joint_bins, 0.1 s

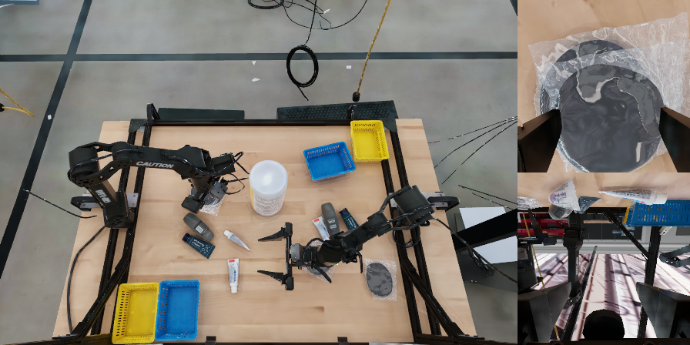R joints 26 120 42 77 27 1, -138 9 121, 2 100 -1, -100 2 -1, 80. L joints 18 99 57 -48 0 45, 81 191 25, 0 0 -100, -89 45 1, 65. Camera -280 15 1011, 41 0 -91, -1 -100 0

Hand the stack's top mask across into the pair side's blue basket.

128 128 128 128 128 128 255 127 126 130 125 128 128 77
